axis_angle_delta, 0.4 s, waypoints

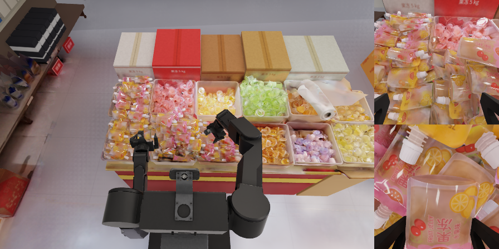R 504 -136 164, -22 38 -90, 85 52 1, 66. L 437 235 321, 93 2 -37, 3 -100 1, 99. Camera -115 -26 1404, 50 3 -87, 2 -100 -2

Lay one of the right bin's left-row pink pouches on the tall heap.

right position: 0.0 1.9 13.1; rotation: -0.13 -0.42 -0.90 18.8; gripper: 6.1
left gripper: 9.9
